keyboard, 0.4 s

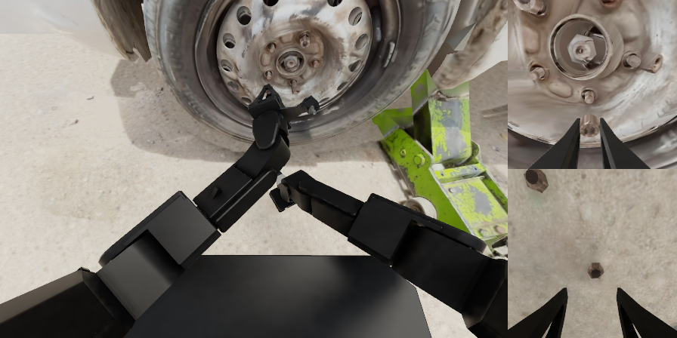R 101 703 284, -7 99 12, 88 0 48, 49. L 37 379 435, -1 0 100, 45 89 1, 19. Base. Camera 761, 0 87 50, 100 0 0

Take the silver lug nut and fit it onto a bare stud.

L> a1 f4 w2 x12
